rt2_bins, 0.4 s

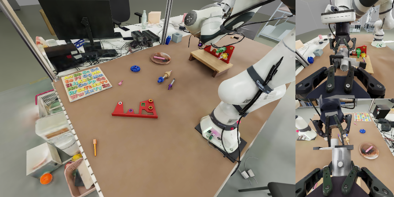R 485 86 281, -2 60 -80, 100 2 -1, 65. L 466 154 311, 13 -88 -46, -99 -13 -4, 44. Camera 4 1086 669, 47 -45 -76, -62 -78 7

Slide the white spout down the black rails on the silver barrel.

0 128 128 128 128 128 128 184 131 128 129 127 128 131 129
